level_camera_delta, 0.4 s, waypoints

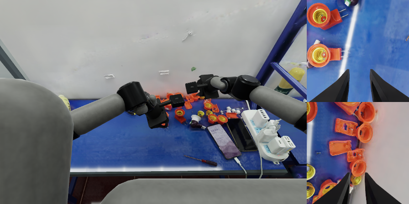R 206 475 522, -28 82 49, -18 -55 82, 20. L 42 484 353, 43 89 13, 23 4 -97, 28. Base. Camera 586, 0 72 69, 100 0 0

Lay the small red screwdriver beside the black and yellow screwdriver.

R462538532496466480499 L627522410497540513499 B500500500
